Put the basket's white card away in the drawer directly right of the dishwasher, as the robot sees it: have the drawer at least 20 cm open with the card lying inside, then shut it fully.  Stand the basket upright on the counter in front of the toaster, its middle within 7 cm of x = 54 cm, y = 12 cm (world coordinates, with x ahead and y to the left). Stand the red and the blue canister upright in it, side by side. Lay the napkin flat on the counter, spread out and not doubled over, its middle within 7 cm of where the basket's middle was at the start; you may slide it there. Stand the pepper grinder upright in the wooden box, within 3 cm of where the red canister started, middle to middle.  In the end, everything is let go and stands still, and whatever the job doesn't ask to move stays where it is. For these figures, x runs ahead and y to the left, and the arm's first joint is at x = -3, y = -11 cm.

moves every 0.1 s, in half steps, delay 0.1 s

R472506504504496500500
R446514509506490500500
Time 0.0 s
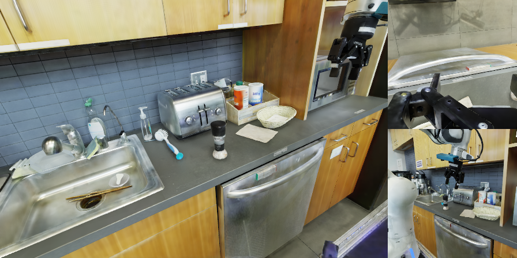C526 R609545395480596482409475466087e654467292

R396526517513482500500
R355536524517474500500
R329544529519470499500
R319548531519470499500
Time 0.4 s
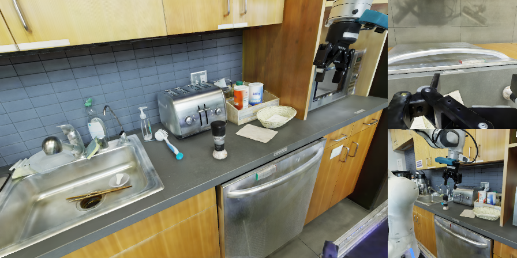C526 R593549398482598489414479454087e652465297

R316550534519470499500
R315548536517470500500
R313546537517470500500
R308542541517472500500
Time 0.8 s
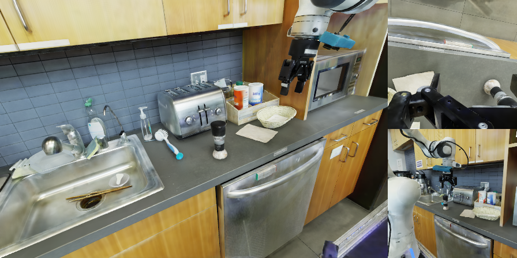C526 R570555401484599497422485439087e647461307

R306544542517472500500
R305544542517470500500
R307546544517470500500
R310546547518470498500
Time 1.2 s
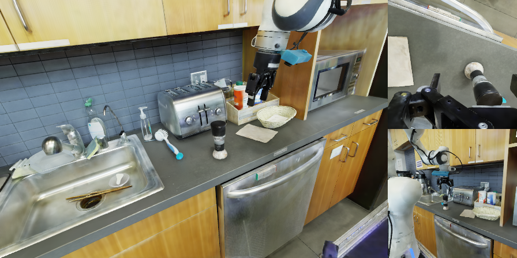C526 R544561404483598504433491426087e635458321

R337542543516476498500
R359536539514480497500
R406522533510488498500
R441510526506494500500
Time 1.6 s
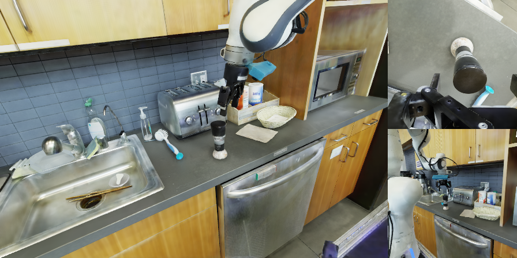C526 R521568408483598510444499417087e621459335

R469500520
R481494513
R487494511
R488494509
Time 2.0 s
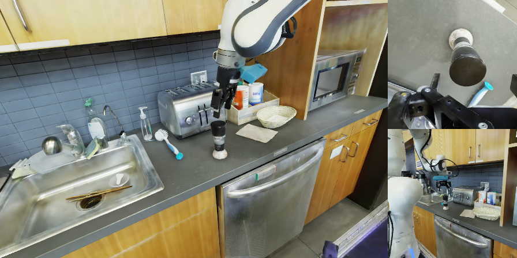C526 R518568410483598510445499417087e617459338

R490498508
R491500503
R494502502
R496502501
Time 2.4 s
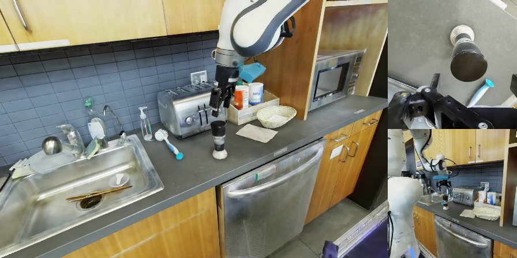C526 R517568411483598511445500417087e617460338

hold
hold
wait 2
R500528504
R495558510
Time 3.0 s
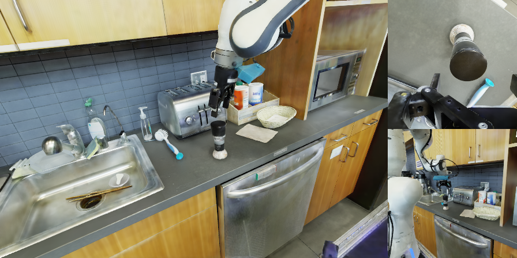C526 R516568411483598512445500417087e615460340

R493578511
R493588511
R495582510
R495574508
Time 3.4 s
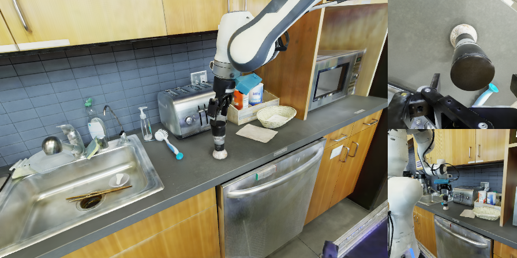C526 R515578413483598511445500417087e612462343

R500548504
R501526502
R504506500
R504498500
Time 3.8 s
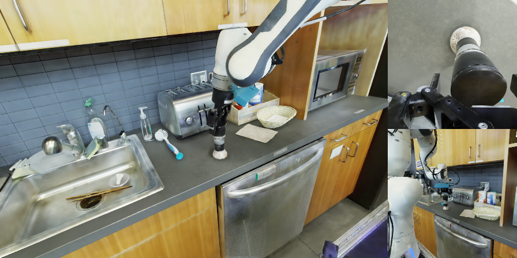C526 R514586413483598511445500417087e608464347

R504496500
R504496500
R506496500
R506496500
R506496498
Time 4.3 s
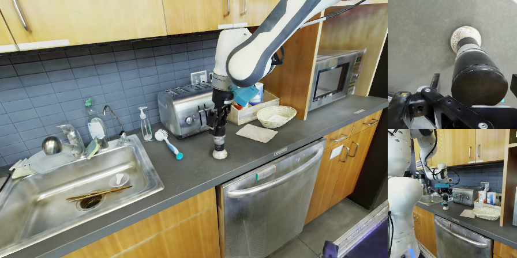C526 R514586414483598511445500417087e608464347

R504496499
R503496497
R503496497
R505498496
R506500498
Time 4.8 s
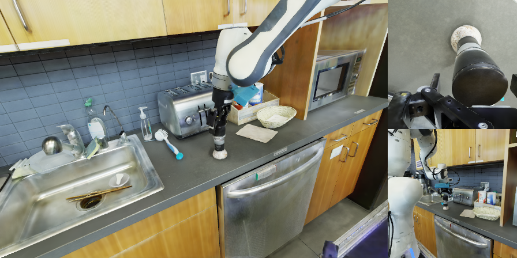C526 R514585414483598512445500417087e608464347

R506502498
R504502499
hold
hold
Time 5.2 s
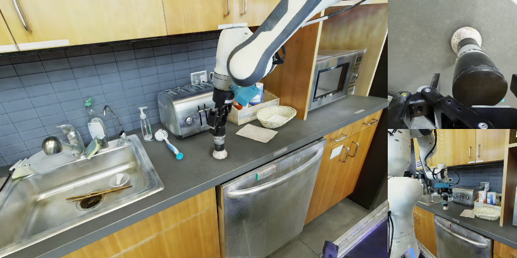C526 R514586413483598512445500417087e608464347

hold
hold
R500500500500500500460
R500500500500500500460
R500500500500500500460
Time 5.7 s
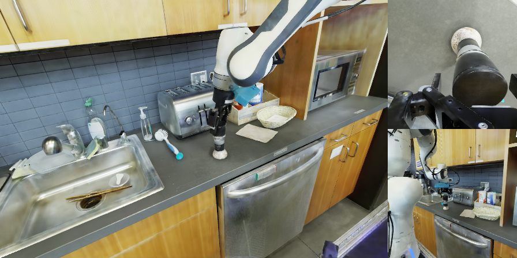C526 R514586413483598511445500417080e608464347

R500500500500500500460
R500500500500500500460
R500500500500500500460
R500502500500500500460
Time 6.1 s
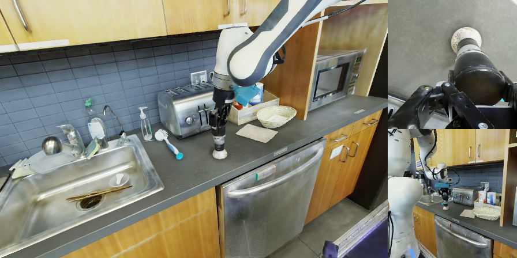C526 R514585413483598512445500417054e609464347

R500502500500500500460
R500502500500500500460
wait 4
R486480486
R471458472
R446452445
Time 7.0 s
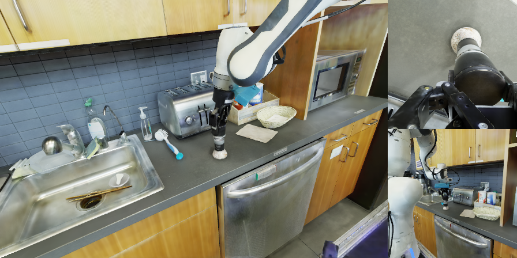C526 R514585413483598512444500417054e608464346

R424448426
R407456409
R398468403
R404482414
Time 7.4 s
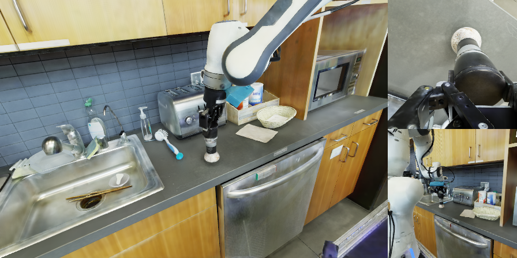C526 R504581402482598512445500417054e607463344

R409496427
R433518459
R454534485
R471538502
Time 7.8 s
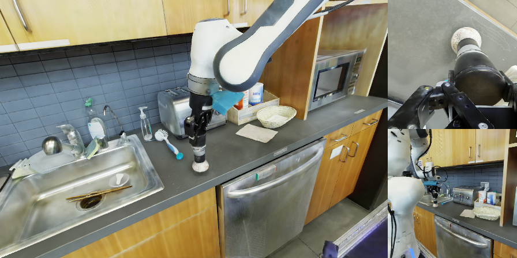C526 R494581389482598512445500417054e604464342

R476536511
R474520512
R475508513
R479508512
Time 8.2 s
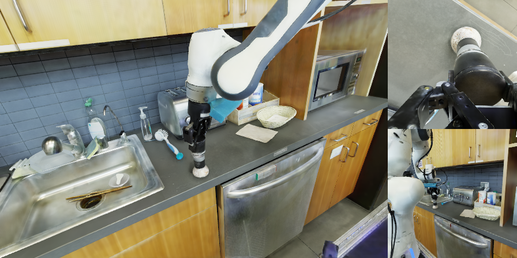C526 R493585389483598512445501417054e601466344

R480506510
R480506510
R480508510
R482506509
R488506507
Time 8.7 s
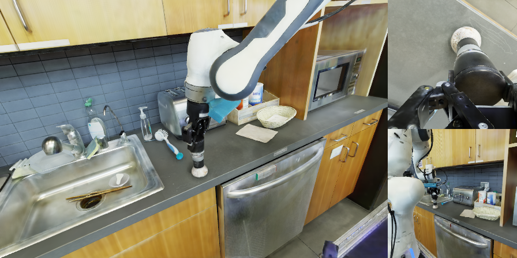C526 R492585389483598512445501417054e600466345

R493506505
R501506502
R504506500
R506506500
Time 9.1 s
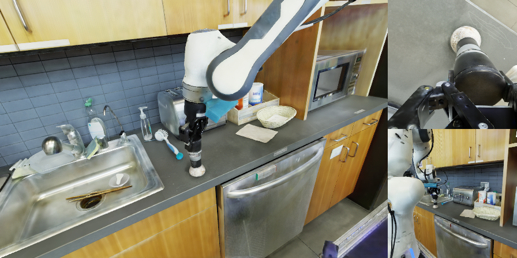C526 R490585390482598512445500417054e599467346

R506506500
R506506498499500498522
R506506500499500498522
R506506498499500498522
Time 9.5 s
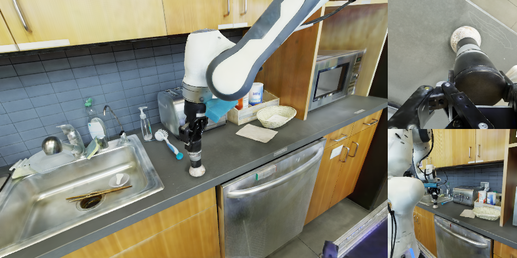C526 R490586390482598512444500417058e599467346

R504502500499500498515
R503494501500500500506
R501488502
R500488500
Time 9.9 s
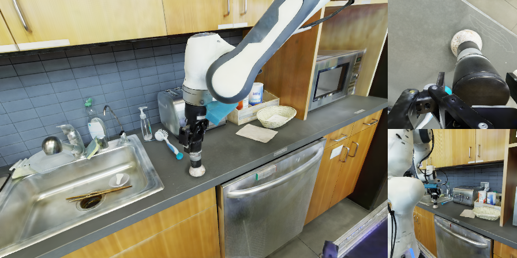C526 R490588390483598511444500417076e598468346

R502490499
R505492496
R505494496
R507494495
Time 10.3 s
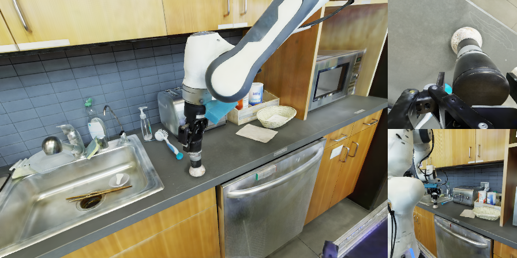C526 R490587391483598512444500417076e598468346

R507496495
R512468491
R519438487
R529416485
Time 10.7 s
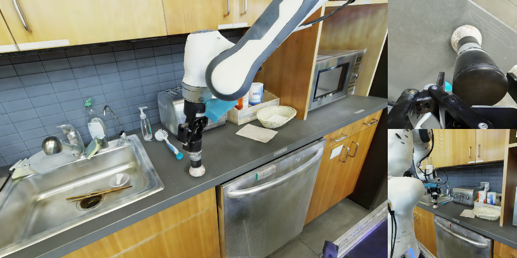C526 R490584391482598512444501417076e600466345

R534404483
R556428490492506501500
R575458496488514502500
R617494510482526502494
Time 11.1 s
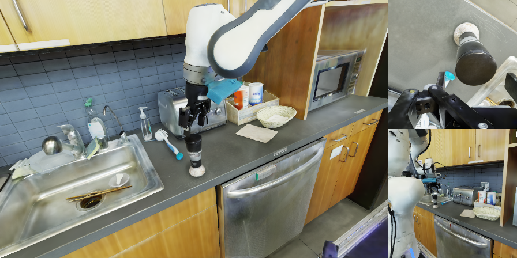C526 R493572390482598513442500418076e607463341

R649516522476534505494
R673526530475540507492
R684526536474544510500
R686522536477546513493
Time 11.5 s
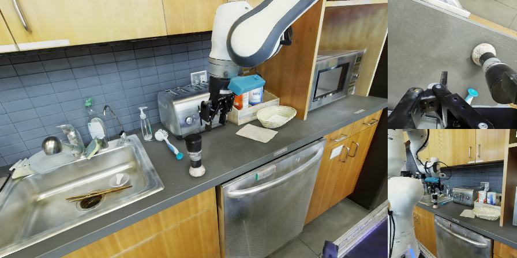C526 R514574395483598505428491431069e616459336

R683520533478546515500
R678520532478548515493
R676520533478548515500
R674520534478548515493
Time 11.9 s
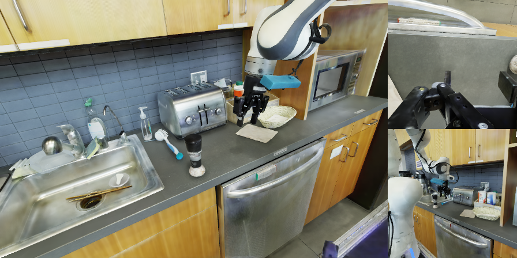C526 R542577402479598497414480453061e628457330

R674520532476548515500
R671520530475548513493
R669518529473548514500
R665520531473548514493
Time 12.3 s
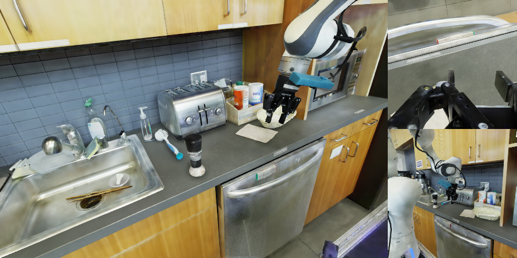C526 R569581409473596492406472479053e636457326

R664522533474548516500
R661526538474548516493
R659532544474548516500
R655542551473548514493
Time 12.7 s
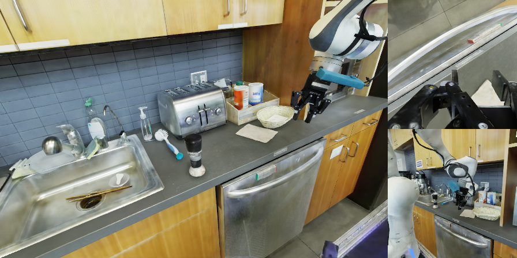C526 R596585415466593488406466507046e640458326

R654550560473548512500
R654560571485544518500
R655568579498540524500
R658578582510538528500
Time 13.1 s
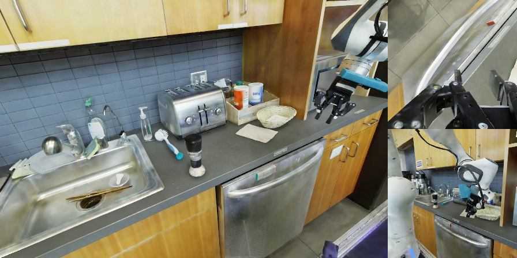C526 R620590421455589490415460534040e640458334

R661584583516536530500
R662590585519536529500
R661598590519536527500
R660606592520534527500
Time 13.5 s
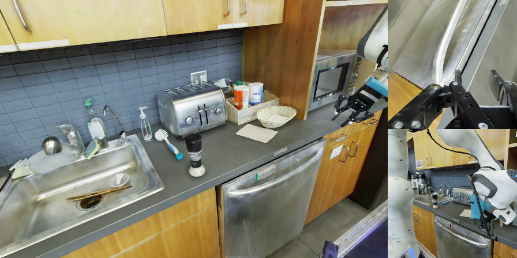C526 R642599430440579509432443546040e640462352

R661612594520534527500
R661618594520532527500
R661622594520532527500
R656622594521532528500
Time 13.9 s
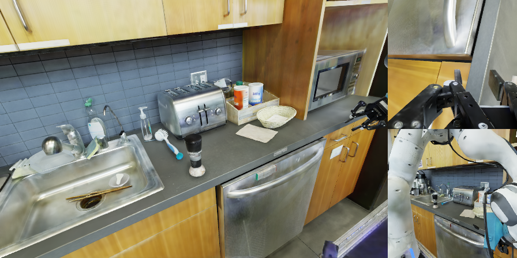C526 R665611441433568530451429551040e647475374

R654620592523532528500
R632606581520528525500
R611592570518522521500
R570566551511514513500
